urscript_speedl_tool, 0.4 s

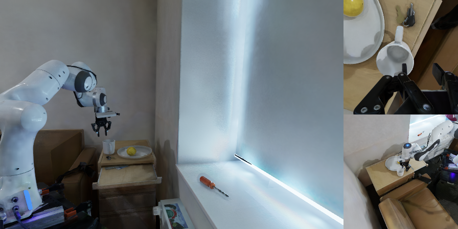R -502 351 1437, 3 100 4, -81 5 -59, 50. Camera 550, 0 13 99, 100 -2 0

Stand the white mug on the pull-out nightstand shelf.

speedl(in_tool([-0.002, 0.000, 0.002, 0.00, 0.00, 0.00]), a=5)
rq_move(109)
